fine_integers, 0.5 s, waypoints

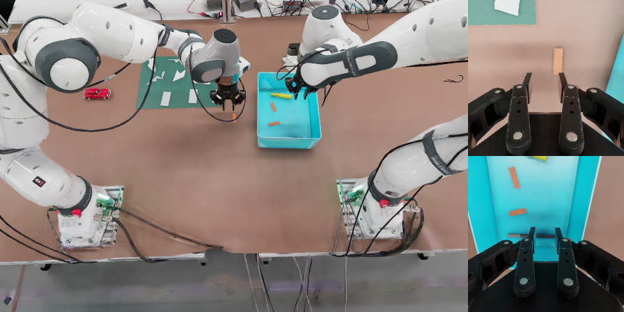R 338 -273 182, -1 -1 -100, -2 -100 1, 29. L 368 -4 85, -2 0 -100, -2 -100 0, 34. Camera -305 -22 1028, 43 0 -90, -3 -100 -2
33812,-27327,18193,31267,-250,-100,2863,36842,-351,8511,31407,-299,-349,3399

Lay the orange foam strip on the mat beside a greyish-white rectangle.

33796,-27405,18301,31363,-251,-33,2874,37470,-2342,6297,31433,-46,23,3366
